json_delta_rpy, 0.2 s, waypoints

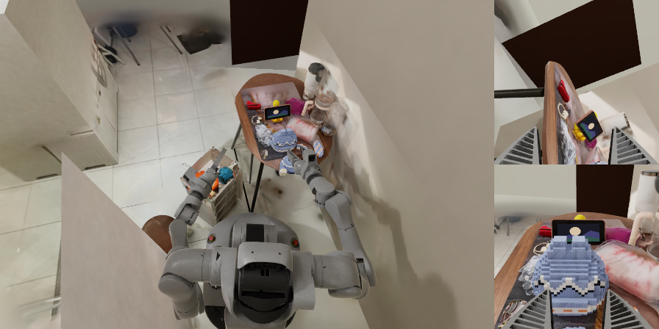R 603 -170 128, 88 22 -42, 24 -97 0, 56. L 556 185 121, 94 -32 -12, -1 -39 92, 74. Camera -135 48 1194, 52 1 -86, 5 -100 2

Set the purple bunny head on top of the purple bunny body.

{"right": {"position": {"x": -1.5, "y": 6.5, "z": 3.0}, "rotation": {"roll": 0.2, "pitch": 0.0, "yaw": 0.1}, "grip": 0.48}, "left": {"position": {"x": 0.0, "y": 0.2, "z": -0.1}, "rotation": {"roll": -0.1, "pitch": 0.0, "yaw": 0.0}, "grip": 0.63}}
